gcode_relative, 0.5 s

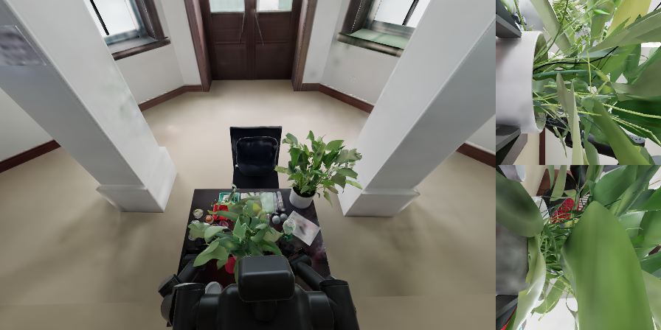R 337 27 157, 13 97 20, 99 -14 0, 107. L 344 124 159, 0 -98 20, -100 0 0, 107. Camera -48 28 1284, 65 1 -76, -1 -100 -3

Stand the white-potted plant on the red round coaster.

T1 G91 G1 X-5.8 Y5.9 Z0.5 A0.0 B0.1 C0.0 S90.7
T2 G91 G1 X-6.0 Y5.4 Z-0.1 A-0.1 B-0.1 C0.0 S91.1
